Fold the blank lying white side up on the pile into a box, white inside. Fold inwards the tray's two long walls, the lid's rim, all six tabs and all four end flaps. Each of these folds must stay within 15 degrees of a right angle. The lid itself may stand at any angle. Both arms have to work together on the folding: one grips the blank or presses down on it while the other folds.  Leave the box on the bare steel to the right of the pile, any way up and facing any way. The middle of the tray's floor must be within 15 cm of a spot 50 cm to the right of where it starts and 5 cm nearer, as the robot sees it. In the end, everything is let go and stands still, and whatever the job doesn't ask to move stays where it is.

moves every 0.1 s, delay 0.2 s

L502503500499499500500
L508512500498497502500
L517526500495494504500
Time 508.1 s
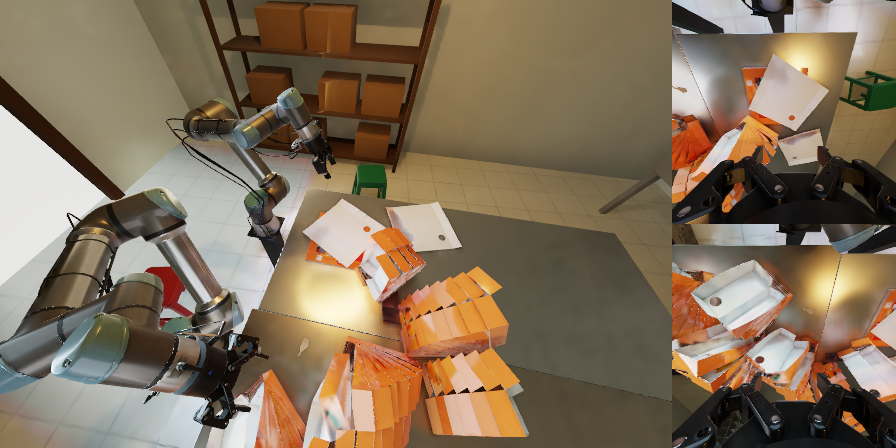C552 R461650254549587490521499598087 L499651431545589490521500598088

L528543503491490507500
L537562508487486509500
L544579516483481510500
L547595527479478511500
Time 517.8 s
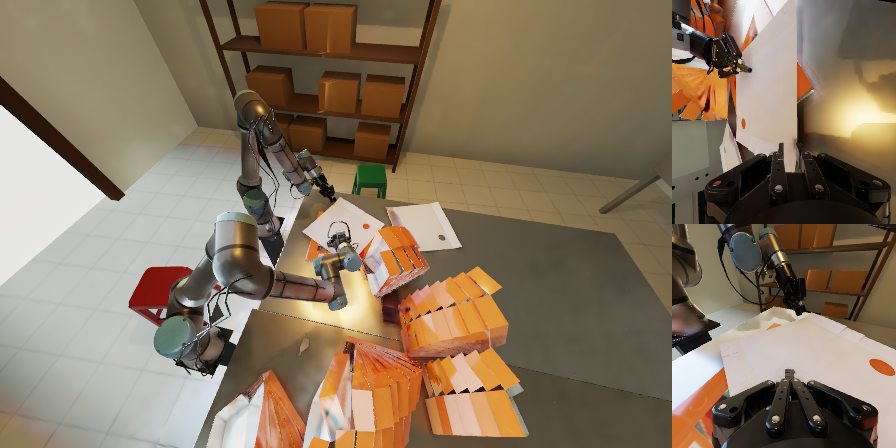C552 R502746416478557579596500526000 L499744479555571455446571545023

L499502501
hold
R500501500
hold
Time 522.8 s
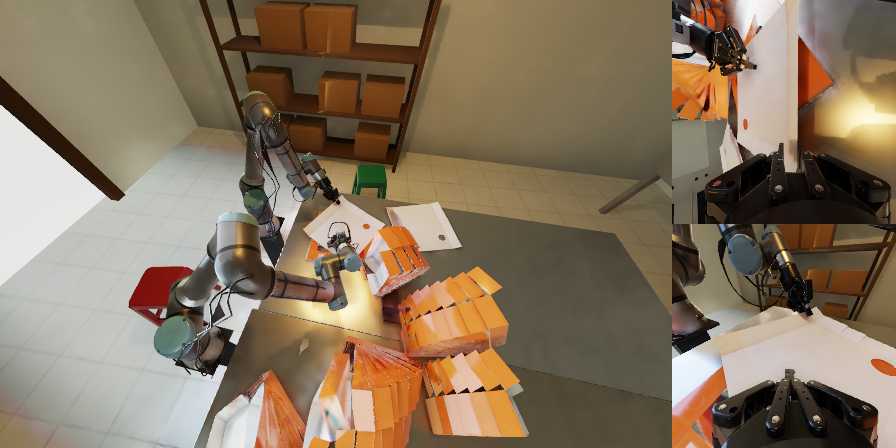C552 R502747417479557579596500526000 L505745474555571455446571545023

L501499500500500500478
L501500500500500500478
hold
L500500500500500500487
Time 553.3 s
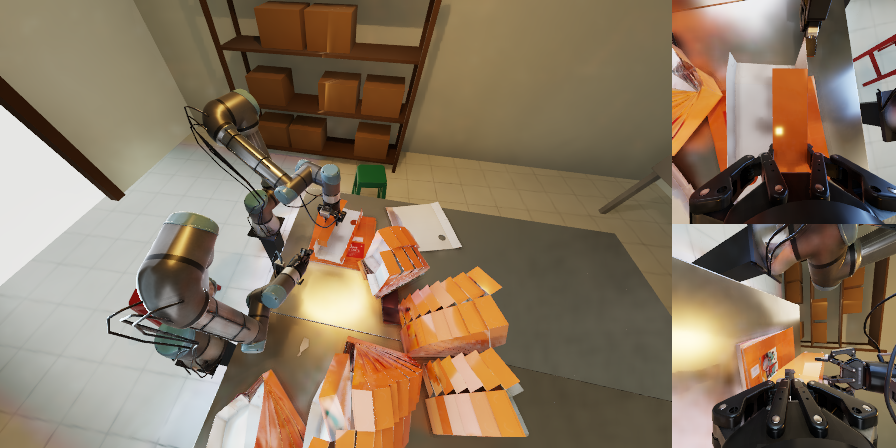C552 R475723381533542584516409539000 L496718416500600500407500537051

R517500506 L483500495
R516500506 L483500495
R516500506 L484500495
R512500504 L488500497
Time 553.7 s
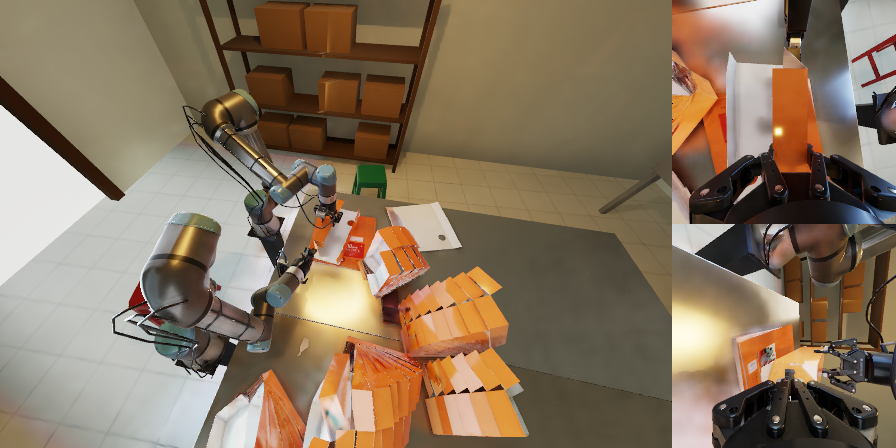C552 R479722382533542584516409539000 L492718416500600500407500537051

R508500503 L492500498
R503502497 L496498504
R500504491 L500495510
R498506485 L502493516
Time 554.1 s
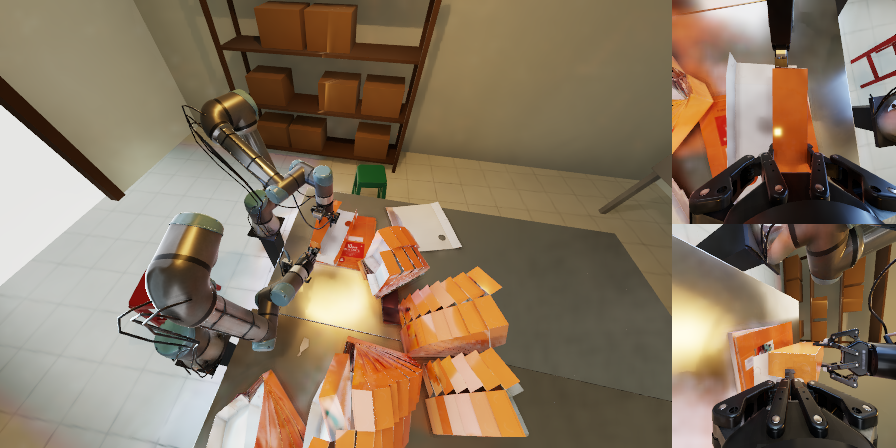C552 R482722383533542584516409539000 L489718415500600500407500537051

R496508481 L503491520
R495509479 L505490521
R496507484 L504492517
R497510489 L503488512
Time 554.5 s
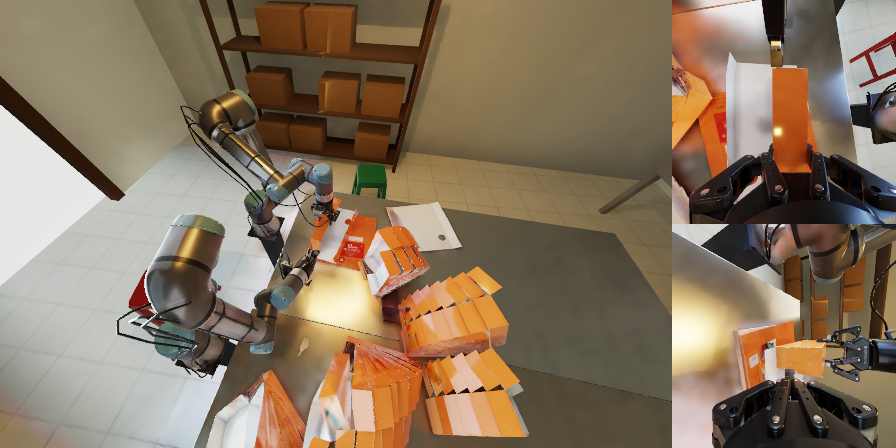C552 R481724379533543584516410540000 L490717419499600501407499537051

R499514495 L501484506
R499519498 L500479503
R500520500 L500478500
R502515505 L498484496
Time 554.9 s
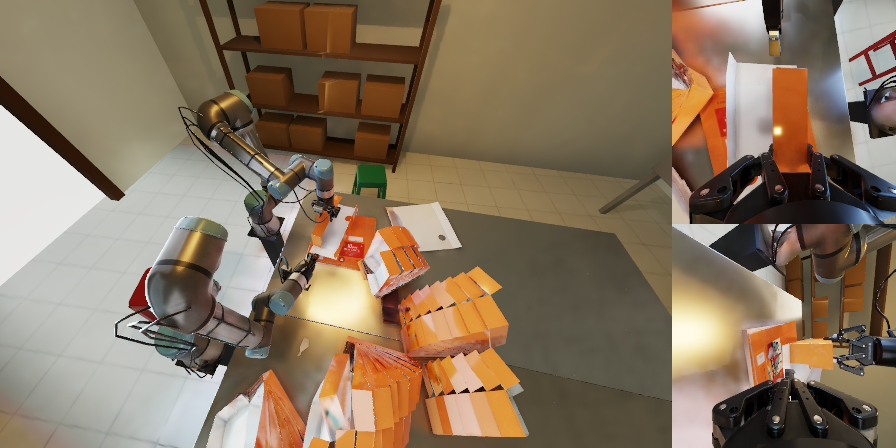C552 R481727376533543584516410540000 L490714421499600501407499537051

R503508509 L497490491
R504498510 L497500491
R503490509 L498508492
R503486508 L498512493
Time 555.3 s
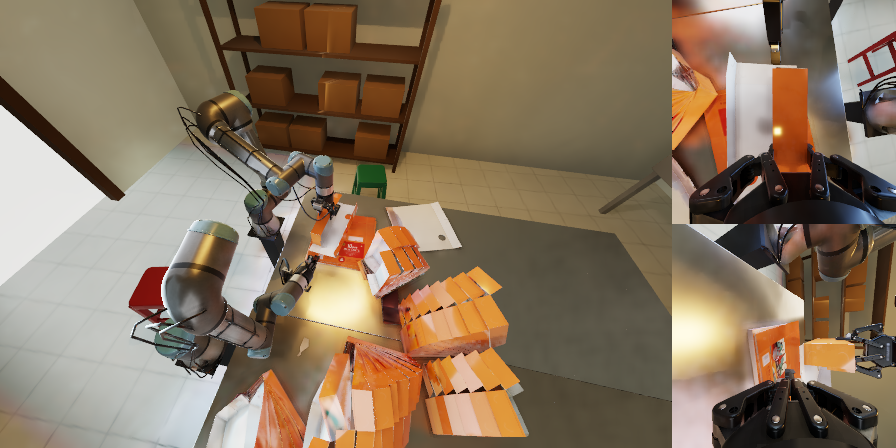C552 R481730377533543584516409539000 L490711421499600500407499537051

R502483507 L498515493
R504485511 L496514489
R505487515 L494513486
R505490514 L494510486
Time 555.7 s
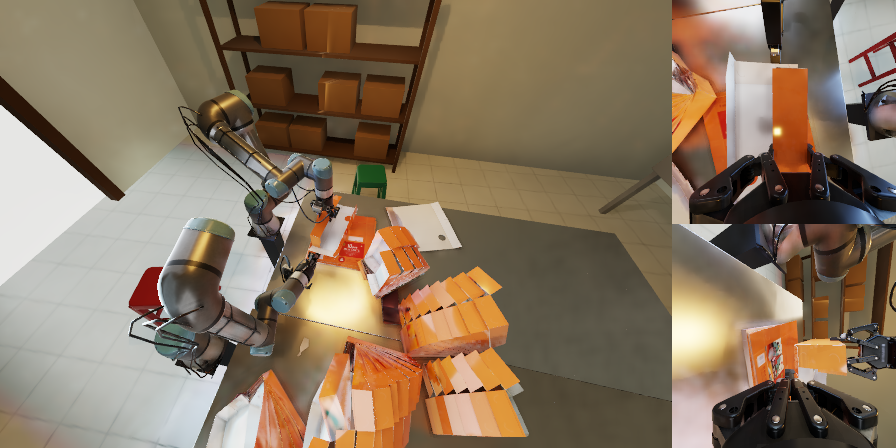C552 R482727379533543584516409539000 L489713418500600500407500537051

R504493512 L496506489
R503495508 L497504493
R504498499 L496500502
R506501492 L495498509
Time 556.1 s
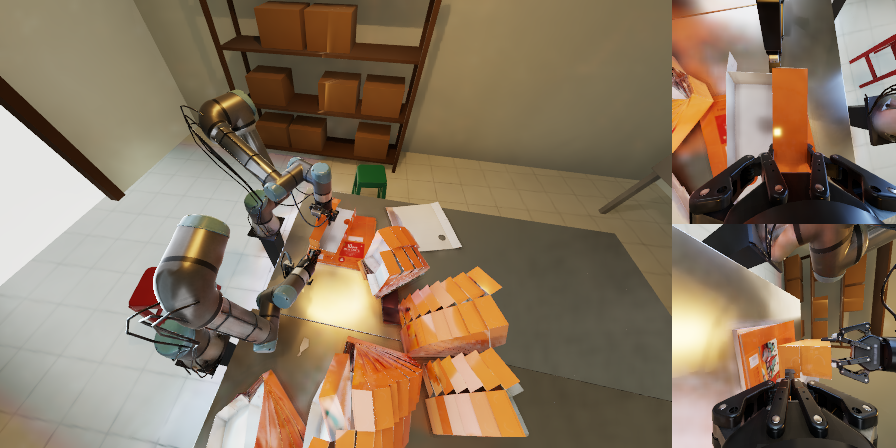C552 R483725382533543584516410539000 L488716416500600500407500537051

R507503486 L493496515
R509504482 L492494519
R509505480 L491493521
R509506479 L490493522
